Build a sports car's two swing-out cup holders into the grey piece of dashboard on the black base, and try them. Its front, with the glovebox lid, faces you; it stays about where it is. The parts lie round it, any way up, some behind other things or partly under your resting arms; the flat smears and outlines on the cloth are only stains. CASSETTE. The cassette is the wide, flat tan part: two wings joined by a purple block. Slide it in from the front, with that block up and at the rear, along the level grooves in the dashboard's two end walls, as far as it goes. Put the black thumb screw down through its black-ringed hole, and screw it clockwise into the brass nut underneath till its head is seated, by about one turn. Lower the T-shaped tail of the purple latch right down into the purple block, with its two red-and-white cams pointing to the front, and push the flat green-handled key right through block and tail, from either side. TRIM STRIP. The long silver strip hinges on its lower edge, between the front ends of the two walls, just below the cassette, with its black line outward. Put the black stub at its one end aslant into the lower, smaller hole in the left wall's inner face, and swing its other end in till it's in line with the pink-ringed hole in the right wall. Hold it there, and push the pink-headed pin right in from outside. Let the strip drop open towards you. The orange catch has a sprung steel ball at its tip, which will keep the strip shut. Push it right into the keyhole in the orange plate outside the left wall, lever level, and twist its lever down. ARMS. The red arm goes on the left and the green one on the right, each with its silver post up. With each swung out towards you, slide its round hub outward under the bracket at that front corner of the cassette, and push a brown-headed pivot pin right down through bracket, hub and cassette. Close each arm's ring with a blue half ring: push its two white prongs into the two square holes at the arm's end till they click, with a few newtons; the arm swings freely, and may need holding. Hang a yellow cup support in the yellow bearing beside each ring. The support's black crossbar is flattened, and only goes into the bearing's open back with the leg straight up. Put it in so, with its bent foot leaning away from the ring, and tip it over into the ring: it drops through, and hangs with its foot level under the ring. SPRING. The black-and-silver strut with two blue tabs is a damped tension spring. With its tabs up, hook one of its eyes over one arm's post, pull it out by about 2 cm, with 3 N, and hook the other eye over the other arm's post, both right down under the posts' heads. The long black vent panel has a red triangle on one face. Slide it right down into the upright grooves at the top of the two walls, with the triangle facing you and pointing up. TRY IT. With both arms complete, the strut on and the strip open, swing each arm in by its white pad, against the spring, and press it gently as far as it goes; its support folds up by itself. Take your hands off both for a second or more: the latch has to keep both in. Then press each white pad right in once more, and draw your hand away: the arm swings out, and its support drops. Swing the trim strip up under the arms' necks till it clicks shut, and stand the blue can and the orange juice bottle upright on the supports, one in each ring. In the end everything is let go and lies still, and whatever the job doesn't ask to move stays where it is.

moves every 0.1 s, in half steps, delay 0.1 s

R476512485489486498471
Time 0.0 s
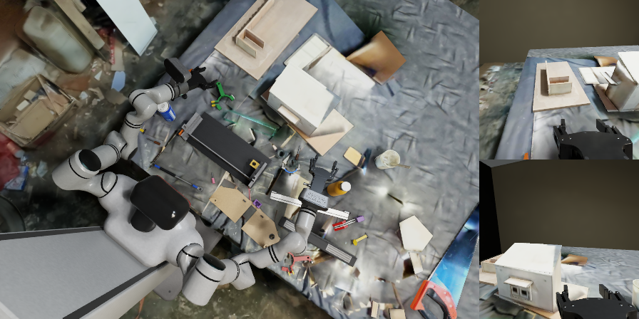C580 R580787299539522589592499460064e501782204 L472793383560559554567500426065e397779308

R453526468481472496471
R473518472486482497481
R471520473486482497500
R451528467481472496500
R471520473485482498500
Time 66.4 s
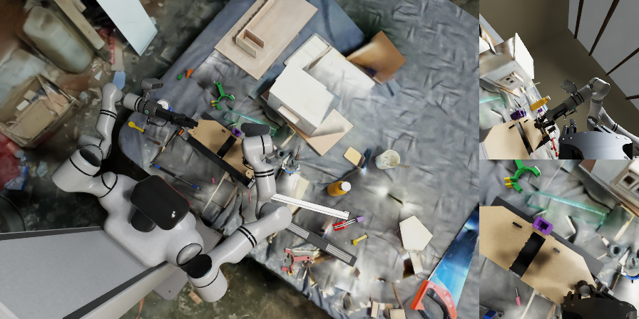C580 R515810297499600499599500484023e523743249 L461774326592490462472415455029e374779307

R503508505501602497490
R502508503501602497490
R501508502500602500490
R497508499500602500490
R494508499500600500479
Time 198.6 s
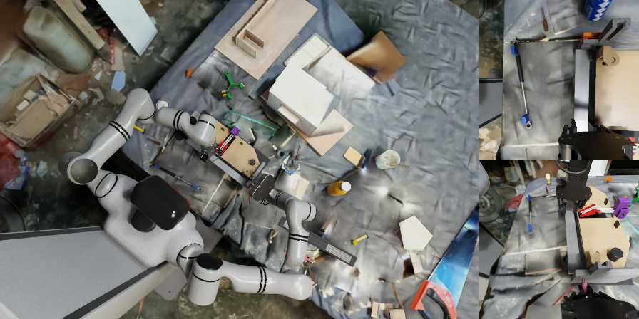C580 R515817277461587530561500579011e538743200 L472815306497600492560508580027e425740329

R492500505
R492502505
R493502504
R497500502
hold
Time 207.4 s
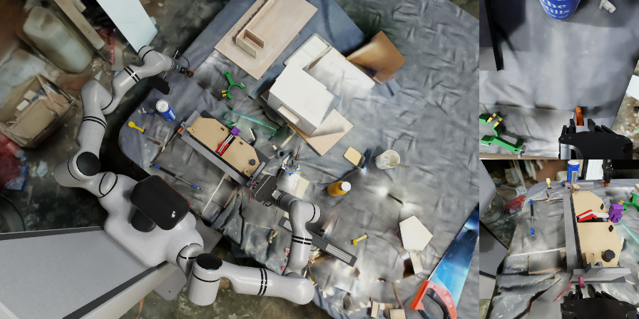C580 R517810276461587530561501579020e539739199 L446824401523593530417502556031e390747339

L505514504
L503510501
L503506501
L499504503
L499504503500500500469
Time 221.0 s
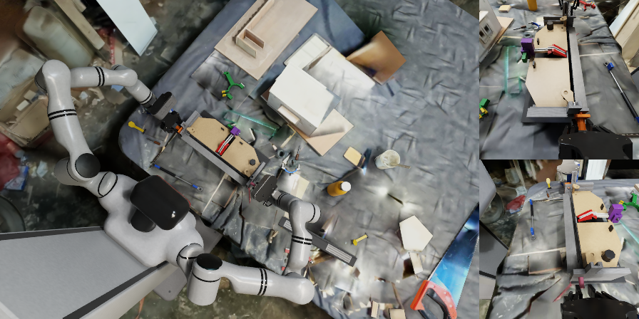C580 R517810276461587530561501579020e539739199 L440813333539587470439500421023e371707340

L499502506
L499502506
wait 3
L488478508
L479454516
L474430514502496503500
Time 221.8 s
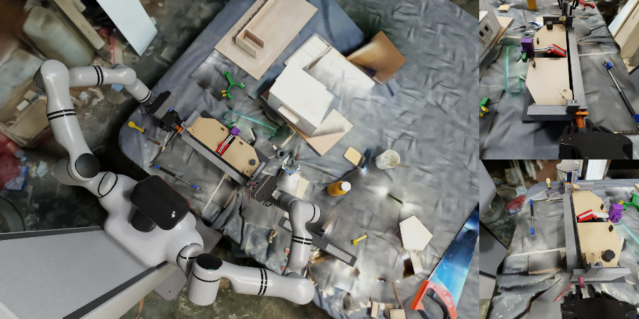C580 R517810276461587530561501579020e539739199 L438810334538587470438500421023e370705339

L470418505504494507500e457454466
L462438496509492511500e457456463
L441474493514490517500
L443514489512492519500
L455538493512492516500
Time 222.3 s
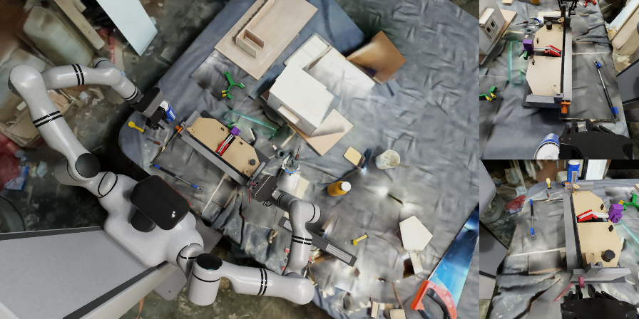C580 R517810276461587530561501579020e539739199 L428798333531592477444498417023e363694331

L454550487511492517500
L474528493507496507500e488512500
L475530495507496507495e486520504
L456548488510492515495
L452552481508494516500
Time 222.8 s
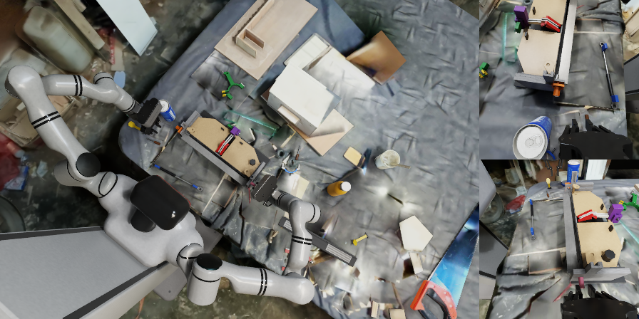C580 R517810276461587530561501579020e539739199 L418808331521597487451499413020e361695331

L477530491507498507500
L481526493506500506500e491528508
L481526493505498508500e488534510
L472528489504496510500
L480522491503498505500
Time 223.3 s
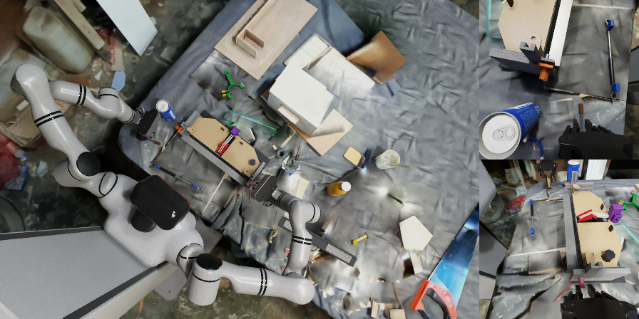C580 R517810276461587530561501579020e539739199 L410817329512599494455500411019e361699333

L486518493502498503500
L488514493500498504500e492524505
L491510494500500504500e489526505
L488512493500498504500
L488512493
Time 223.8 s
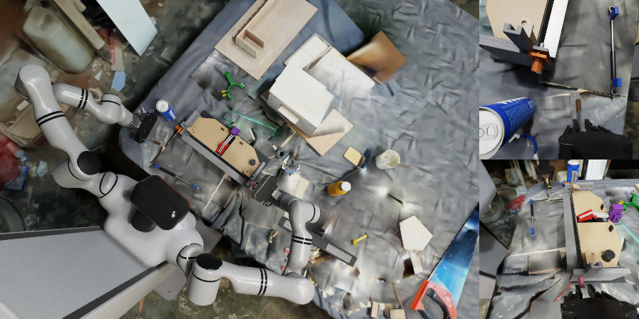C580 R517810276461587530561501579020e539739199 L407820328508600496457500410019e360704335

L490512495502498503500
L492508495
hold
hold
hold
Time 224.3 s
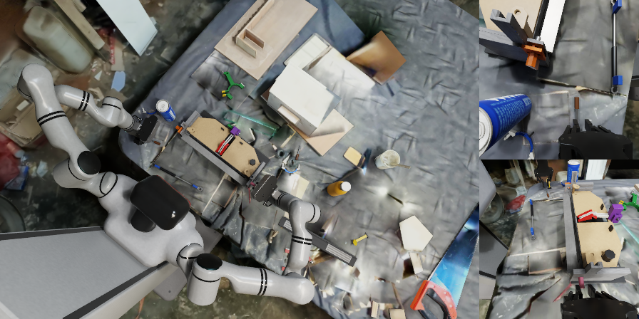C580 R517810276461587530561501579020e539739199 L406822327506600497458500409019e361706335

hold
L500516500
L503530501
L502530499
L502522496
L501518497e488532500
L501518497e487532499
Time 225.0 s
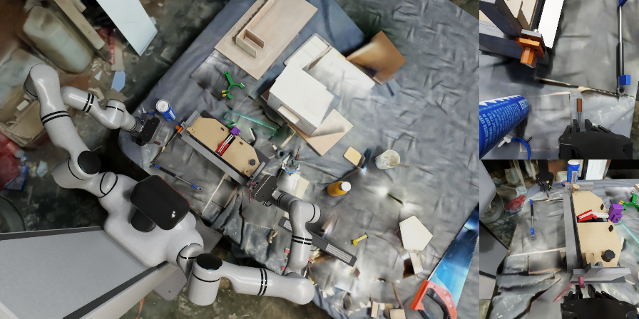C580 R517810276461587530561501579020e539739199 L406828327506600497458500409019e362711337

L498518497
L499516498
L500512500
L499506498
hold
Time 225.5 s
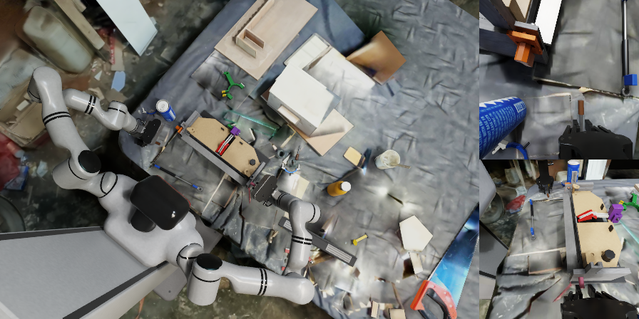C580 R517810276461587530561501579020e539739199 L406831327506600497457500410018e360716337

L500506500500498500482
L499510498500498500482
L499506498500500500491
L497504499500500500495
L497500499499500498495e493508497
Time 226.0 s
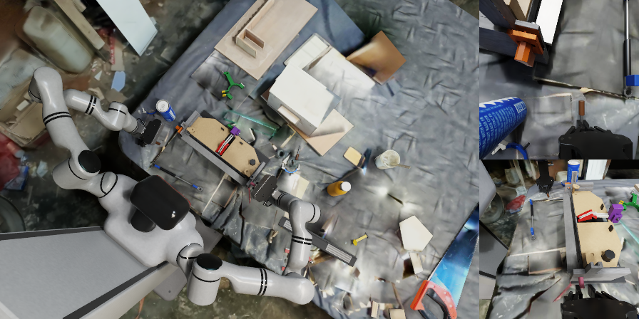C580 R517810276461587530561501579020e539739199 L406832327506600498458501409005e360717337

L497500499498500501495
L496502498
hold
hold
hold
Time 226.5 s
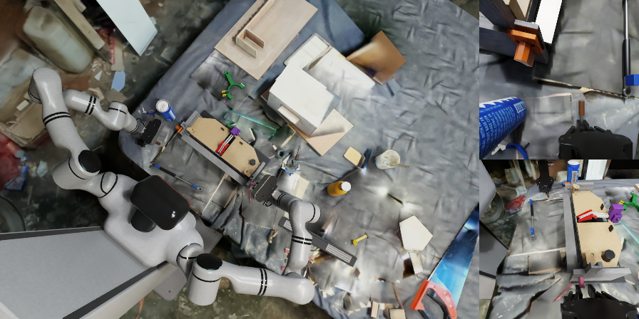C580 R517810276461587530561501579020e539738199 L406832327506600497458500409005e360717337

R500470500 L499486498
R500440500 L499472498
R501426502 L502466503
R497420502 L525448498493504493495
R492412505 L550426492484506486495
R481432515498500501500 L556426495484502486495
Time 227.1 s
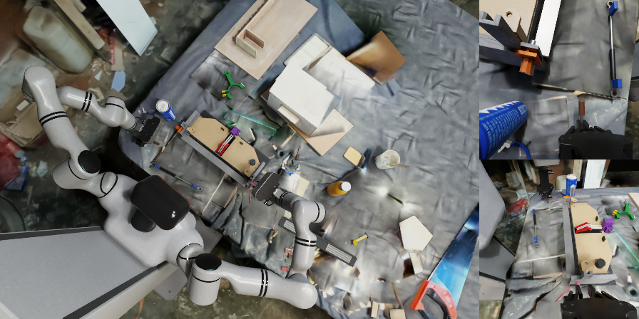C580 R516794276460587530562501578020e541731200 L409823325509599492455497411005e360711336

R474456519497500502500 L547438496486502490495
R469466522497500502500 L542444492486504490495
R460478530495502503500 L545442493485504488495
R450488537495502503500 L544442491485504491495
R444494538496502505500 L544444491485504491495
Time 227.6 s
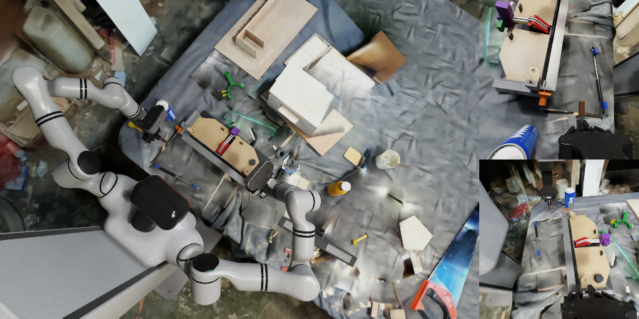C580 R507784283459587527564507576020e542725210 L423805323519596477450489414005e360704335

R443496541496502505500 L548454490485506488495e508518509
R442500542493502504500 L551462487484506486495e511528514
R442500542494502506500e490514563 L547468484482506487495
R443500544496502505500e487514561 L550480485481506489495
R440502543494504506500 L557490485481508489495
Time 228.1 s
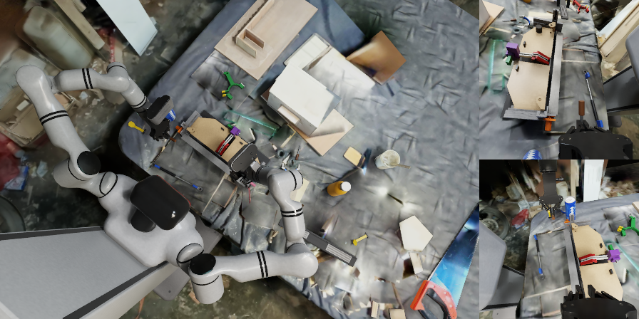C580 R494784292456586524567513573020e540726222 L434796321526590464444484419005e363709337

R440500543494502506500 L556494483482508487495
R442506542493502504500 L557502482481508486495
R440510543495504503500 L560512483479508485495
R444510538496502505500 L556514483480508487495
R466506524 L534510486488506493495
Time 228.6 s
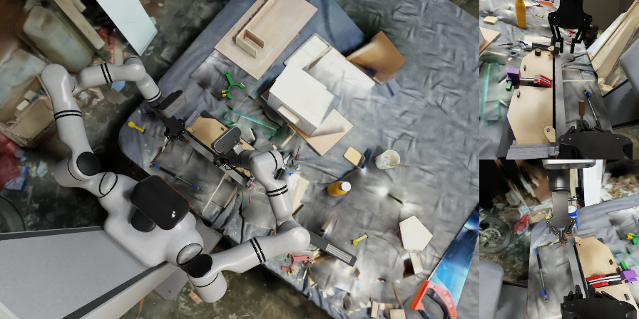C580 R480785303453585522569520570020e536727236 L448797318533579449437478426005e372720342

R474508519497502502500 L527508487491504494495
R472510520 L530508491490504492495
R471510518497502502500 L528508492488504493495
R476508515 L522504490491504494495
R483508514 L518504491493502497495
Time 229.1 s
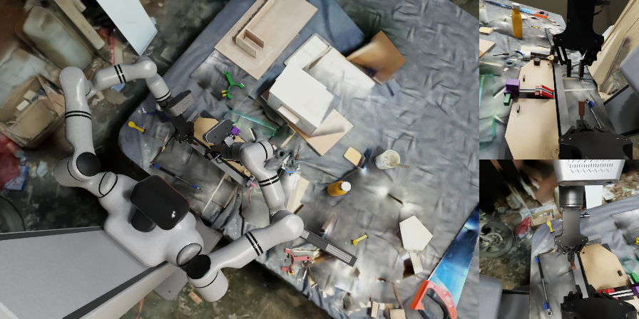C580 R472787308451585520570524568020e531728244 L456800316536572440432476431005e380729343

R486506511498500501500 L516502495495502496495
R489506509 L514502496495502496495e511522498
R488504508 L514502496495502496495
R487504509498502501500 L513504494
R488504508 L511504498496500498495
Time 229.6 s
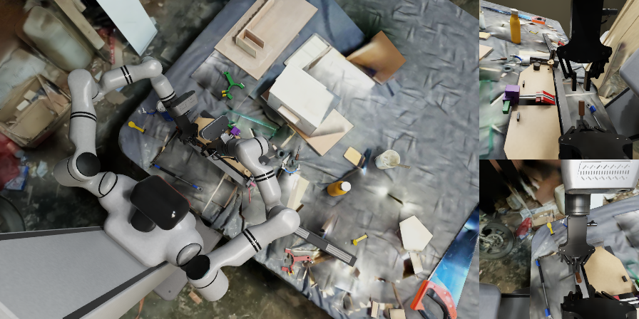C580 R469788310451585519570525567020e529729247 L459801315536569437430475433005e383733343

R493504504 L507500500
R497502502 L503498498
R499502503 L503496498
hold
hold
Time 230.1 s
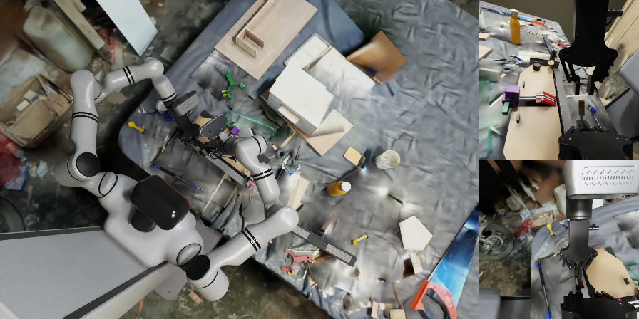C580 R468788311450585519570526566020e528729248 L460801315536568436430475433005e384734343

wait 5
R492512503
R487522506
R488518503
R489516502
R492516503
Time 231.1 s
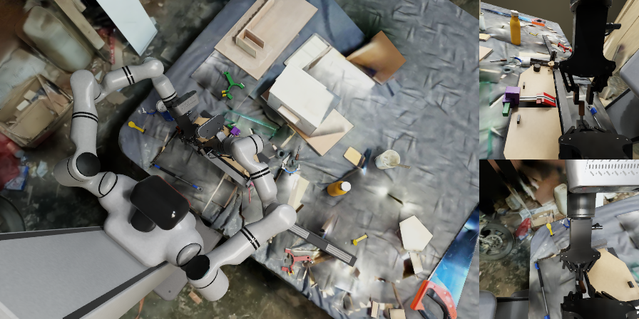C580 R466792312451585519570526567020e527731249 L460801315537568436430475433005e384734343

R491516501
R496508500
R496508500
R495510503
R494514502
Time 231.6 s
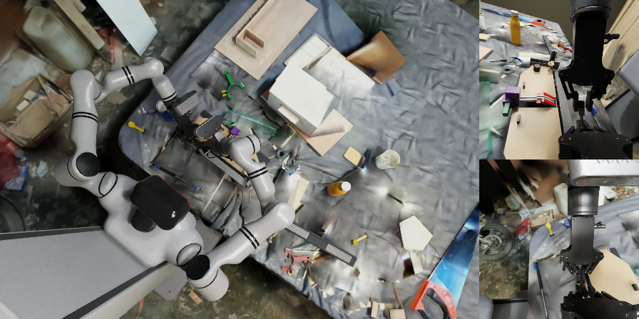C580 R464795313451585519570526567020e526732249 L460801315537568436430475433005e384734343

R494510502
R497506499500500500480
R500502500500500500480
R500500500500500500491
R499500498500500500491
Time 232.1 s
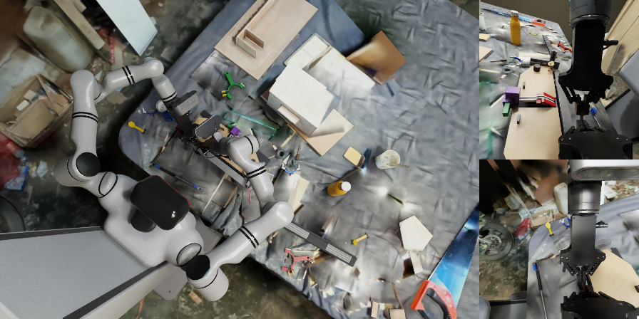C580 R463796313451585519570525567010e526733250 L460801315537568436430475433005e384734343

R499502498500500500491
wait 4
L500500500500500500514
L500500500500500500508
L500500500500500500505
hold
hold
hold
L495494508
L491488513
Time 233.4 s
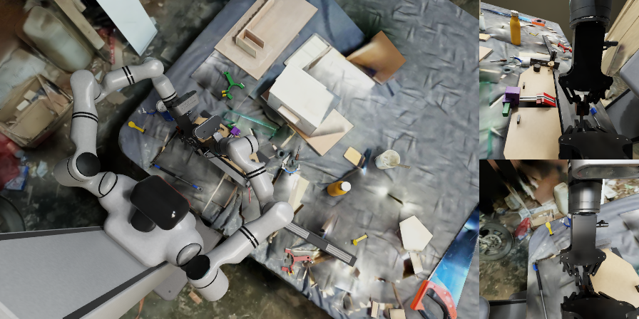C580 R463797313451585519570525567010e526734250 L460801315537568436430475433013e384734343

L491486513
L493488512
L495490510
L495490510
L495490510
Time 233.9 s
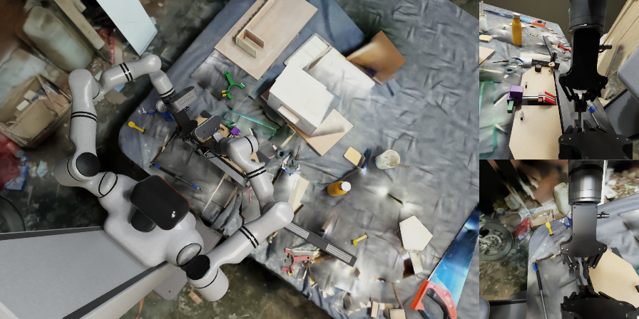C580 R463797313451585519570525567010e526734250 L458798318537568436430474433013e384732343

L495492508
L498496504
hold
hold
hold
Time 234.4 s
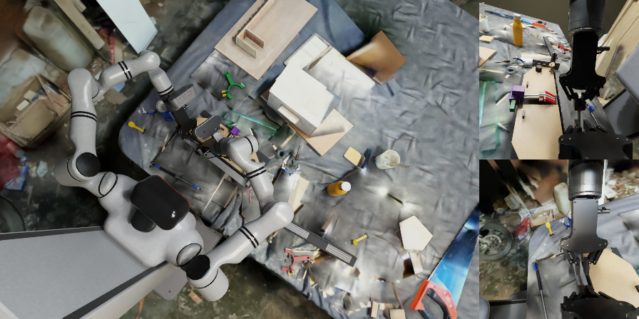C580 R463797313451585519570525567010e526734250 L458797319537568436430475433013e383732343

hold
L511502529504486500521
L522506557509472499521
L524510570512464500514
L521512570513464499500
L519514571513466499500
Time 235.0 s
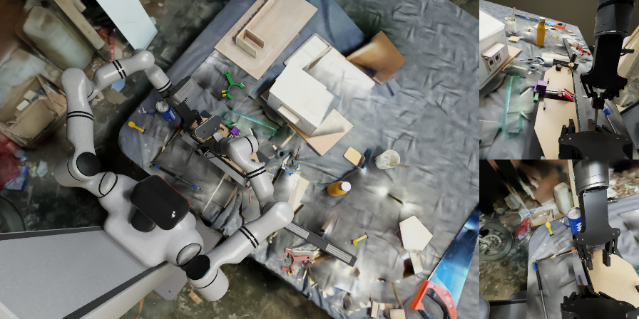C580 R463797313451585519570525567010e526734250 L462798329549571449445480419033e379730343

L520516573512466500500
L521520570512466500500
L521524567512466500500
L509518540507480500500e488514496
L509520540507480500500e491518496
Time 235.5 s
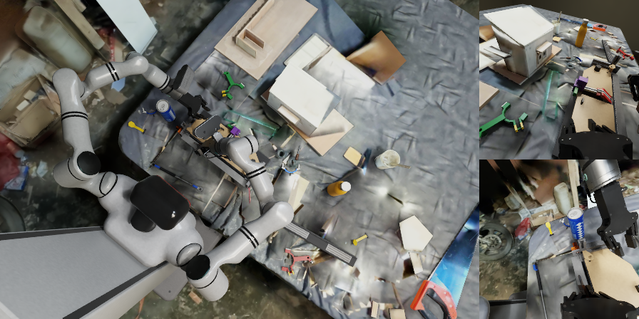C580 R463797313451585519570525567010e526734250 L468801347561574473471489405033e374730342

L515532550507472500500
L511526540507480500500
L512530537507482500500
L517538549509474499500
L513534539507480500500
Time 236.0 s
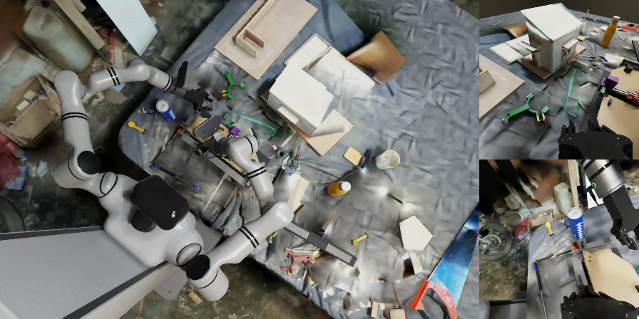C580 R463797313451585519570525567010e526734250 L472808358566575491491495400033e373732341

L514532536507482500500
L515534542509478499500
L516532540509480499500
L510518520504490500500
L510514515504494500500
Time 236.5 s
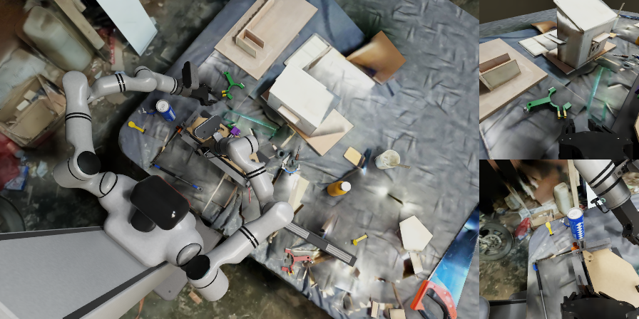C580 R463797313451585519570525567010e526734250 L475816369566575508510502401033e376734342

L508516521504490500500
L507518519504490500500
L507512515503492501500e509512499
L505510511503494501500
L504512510
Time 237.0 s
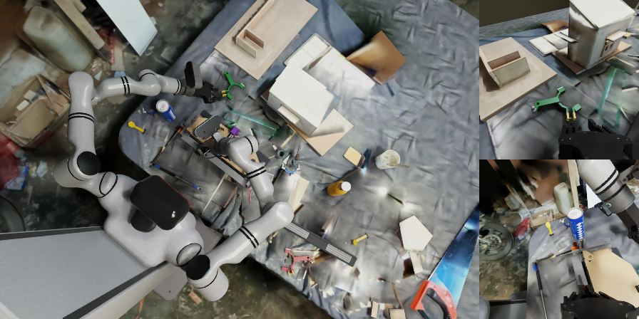C580 R463797313451585519570525567010e526734250 L478819373565574515518504402033e379736342

L502514511503496501500
L504510510502492499500
L505508508
L504506502
hold
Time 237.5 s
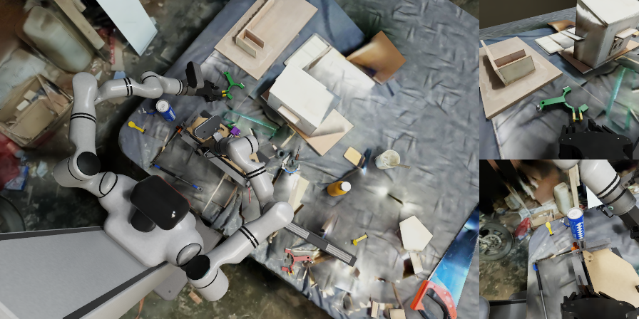C580 R463797313451585519570525567010e526734250 L478821376565574520522506403033e381737342

hold
hold
L512514500
L519522504
L522522500
L518514498
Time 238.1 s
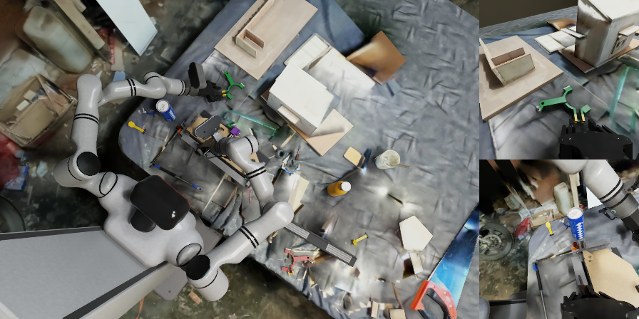C580 R463797313451585519570525567010e526734250 L480824377565574520522507403033e383740341

L513512499
L513510501
L510512501
L512510500
L512510500
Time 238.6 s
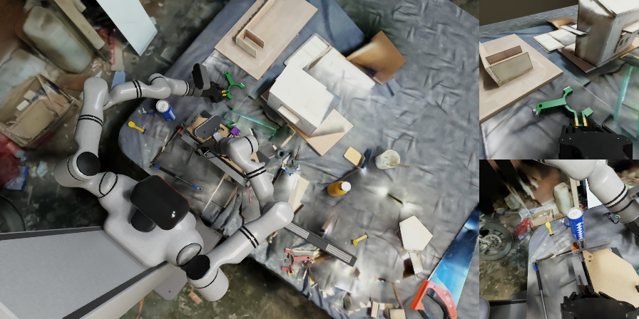C580 R463797313451585519570525567010e526734250 L483827378565574520522506403033e387743341

L507506500
L504504500
L504504500
L504502500500500500467
L502500499500500500467
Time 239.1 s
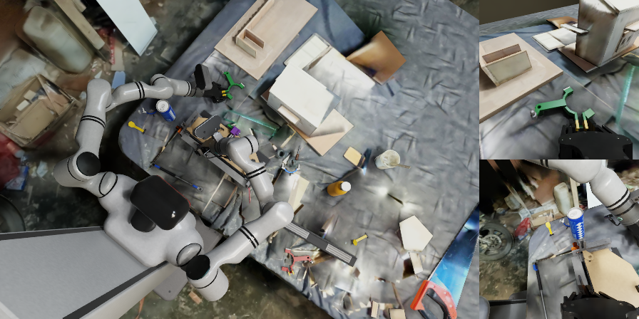C580 R463797313451585519570525567010e526734250 L485829378565574519522506403027e389745340

L500500500500500500479
L500500500500500500480
L498500501501500502480
hold
hold
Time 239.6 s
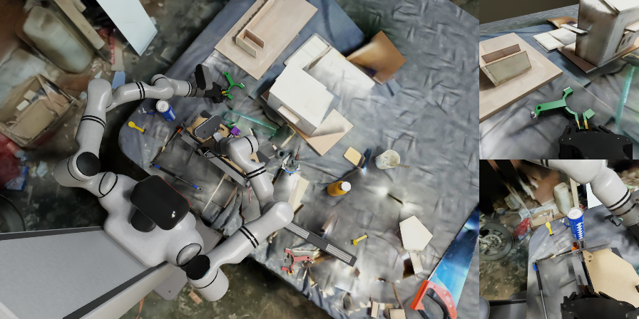C580 R463797313451585519570525567010e526733249 L485829378565574520523506403021e389745340

hold
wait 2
R525492484499508498491 L500486500
R551486468498518497491 L501472497
R568484466498522497491 L501462502
R546492480500512496491 L499476503
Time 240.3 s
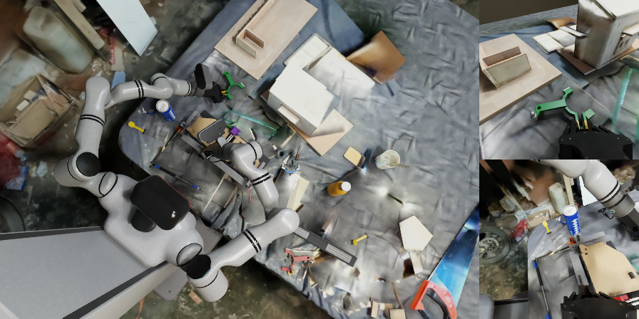C580 R469795309453585522575526561010e530732244 L485825377564574519522506403021e388742341

R544492479498514497491 L498470482500510500490
R552486469498518497491 L496458457497520499490
R567484464498522494491 L499448453497520499490
R544490476500514496491 L495470474498510501490
R543492477498512497491 L496468472499512498490
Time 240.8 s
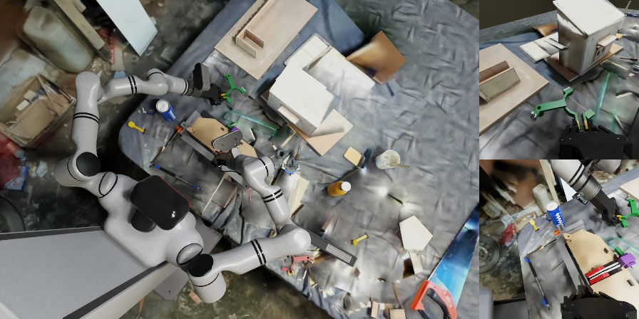C580 R481792301459587527584524549010e537729232 L485816369566574511510505401021e384736342

R551488468498516497491 L498456456499520498490
R562486463497520495491 L497450450497522499490
R543490475498514497491 L497466469499512498490
R543490475498514497491e508496461 L498466468499512498490
R552486467498518497491e509492451 L495458456498518501490
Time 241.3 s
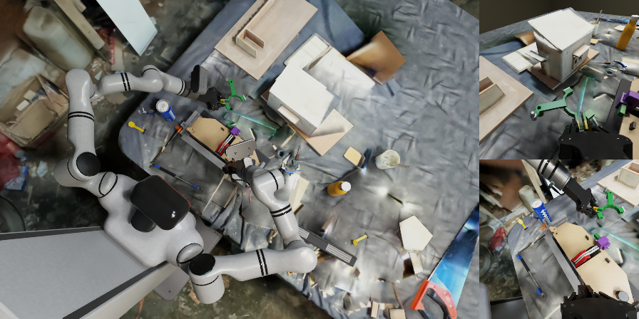C580 R493789294465589530590523537010e541725222 L484806359567574500495505400021e380732343

R563488462497522495491 L498448449497522499490
R543492475498516497491 L500462467499514498490e493498500
R543490475498514497491 L499466465499514498490e494498499
R552486467498518497491 L496462453500520500490
R562486460497522495491 L499450446497522499490
